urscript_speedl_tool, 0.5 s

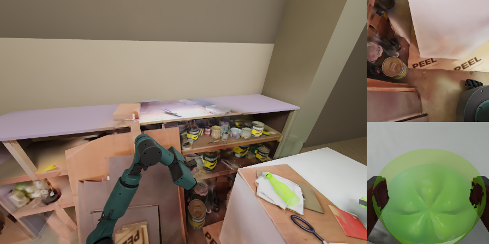R 732 508 287, 12 56 82, 97 9 -20, 51. L 44 439 363, 59 78 20, 32 0 -95, 85. Base. Camera 555, 0 45 89, 100 1 0

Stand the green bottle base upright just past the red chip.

speedl(in_tool([-0.016, 0.034, -0.031, -0.10, 0.06, -0.16]), a=5) # right
rq_move(122) # right
speedl(in_tool([0.000, 0.000, 0.000, 0.00, 0.00, 0.00]), a=5) # left
rq_move(0) # left
set_base([0.000, 0.000, -0.002])
